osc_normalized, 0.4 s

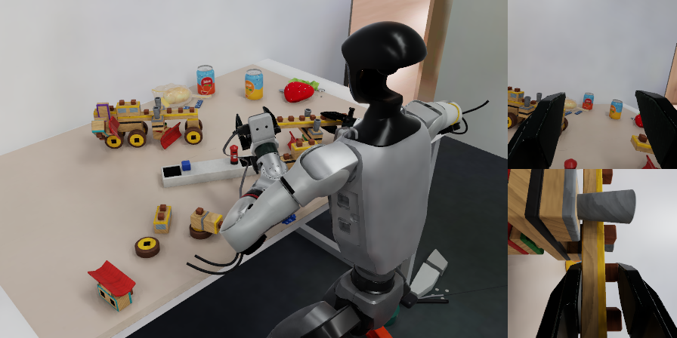R 346 -225 92, 92 39 9, -6 -10 99, 27. L 305 61 217, 85 -34 40, -43 -89 17, 58. Camera -525 738 754, 65 -54 -54, -64 -77 -1

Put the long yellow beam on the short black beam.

[0.001, 0.003, -0.001, 0.000, 0.000, 0.000, 0.69, 0.000, 0.000, 0.000, 0.000, 0.000, 0.000, -0.42]
